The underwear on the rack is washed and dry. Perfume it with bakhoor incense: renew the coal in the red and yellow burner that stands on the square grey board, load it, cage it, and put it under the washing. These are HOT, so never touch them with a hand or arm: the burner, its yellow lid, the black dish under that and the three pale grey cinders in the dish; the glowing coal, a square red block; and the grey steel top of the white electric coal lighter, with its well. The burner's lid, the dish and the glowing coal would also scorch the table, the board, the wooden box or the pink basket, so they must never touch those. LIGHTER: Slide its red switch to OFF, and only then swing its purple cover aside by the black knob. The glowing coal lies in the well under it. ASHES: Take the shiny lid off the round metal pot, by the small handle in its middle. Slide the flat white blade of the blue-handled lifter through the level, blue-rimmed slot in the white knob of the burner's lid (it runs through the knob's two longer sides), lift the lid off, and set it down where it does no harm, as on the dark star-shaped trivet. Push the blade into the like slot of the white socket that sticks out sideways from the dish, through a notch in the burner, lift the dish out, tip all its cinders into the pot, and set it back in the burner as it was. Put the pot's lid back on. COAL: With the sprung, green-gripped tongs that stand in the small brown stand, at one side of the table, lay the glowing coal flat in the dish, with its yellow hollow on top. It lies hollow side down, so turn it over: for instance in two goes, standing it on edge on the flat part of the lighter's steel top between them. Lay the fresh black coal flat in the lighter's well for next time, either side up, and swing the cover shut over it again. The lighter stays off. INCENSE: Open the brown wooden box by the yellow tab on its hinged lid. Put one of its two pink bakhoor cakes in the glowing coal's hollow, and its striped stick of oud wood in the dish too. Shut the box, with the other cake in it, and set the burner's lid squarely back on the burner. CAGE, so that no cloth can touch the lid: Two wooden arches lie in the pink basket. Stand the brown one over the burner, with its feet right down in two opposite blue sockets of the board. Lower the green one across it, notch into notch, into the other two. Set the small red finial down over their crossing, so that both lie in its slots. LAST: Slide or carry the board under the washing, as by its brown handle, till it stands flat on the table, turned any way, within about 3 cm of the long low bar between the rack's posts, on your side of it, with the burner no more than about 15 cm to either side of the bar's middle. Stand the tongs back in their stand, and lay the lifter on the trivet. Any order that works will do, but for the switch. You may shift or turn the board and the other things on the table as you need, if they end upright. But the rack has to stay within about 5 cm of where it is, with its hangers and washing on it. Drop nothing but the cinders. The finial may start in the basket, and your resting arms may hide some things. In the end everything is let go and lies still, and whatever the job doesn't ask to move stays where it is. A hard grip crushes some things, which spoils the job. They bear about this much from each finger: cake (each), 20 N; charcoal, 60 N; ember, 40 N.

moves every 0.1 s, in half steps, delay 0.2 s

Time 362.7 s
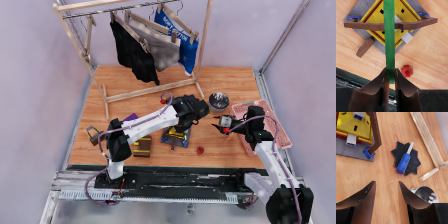C560 R553699354416532543520445581030 L515703346486589542585489551008

L504522504493498510493
L503516503493498507493
L504516504493498507493
L506522506492498509493
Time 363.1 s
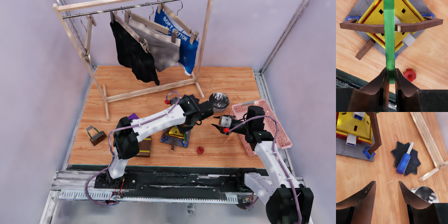C560 R553699354416532543520445581030 L516705347482590540586494551008

L504528504490498510493
L503524503492498509493
L499516501493498504493
L499510501
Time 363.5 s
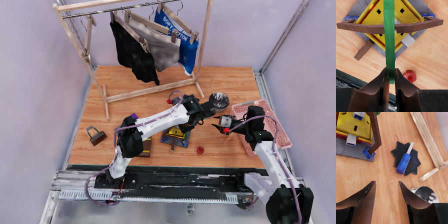C560 R553699354416532543520445581030 L517708347478590539586498551008

L499506501
L499506501
L499506501
L499506501
L499506501
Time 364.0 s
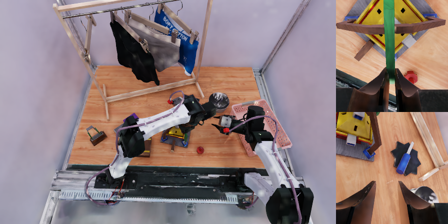C560 R553699354416532543520445581030 L517708347478590538586499551008

L499506501
L499504501
hold
hold
